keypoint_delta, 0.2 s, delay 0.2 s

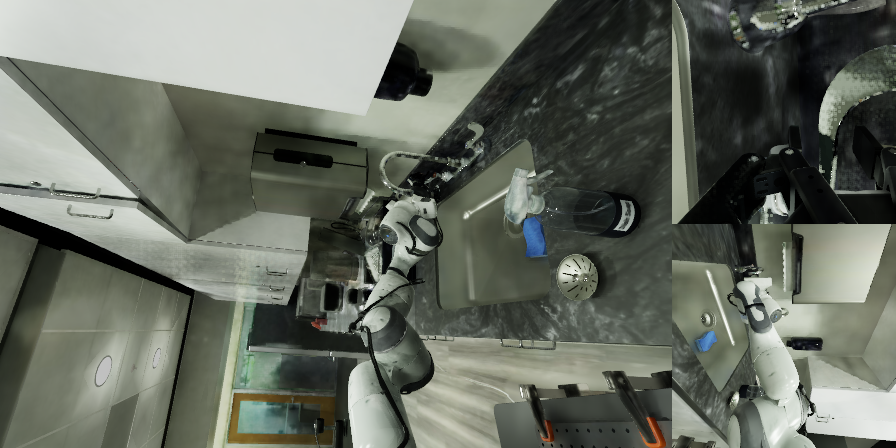R -754 496 868, -1 56 83, 24 -80 54, 45. Camera 555, -77 14 62, 18 98 0

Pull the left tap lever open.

R502500499510468523490533479
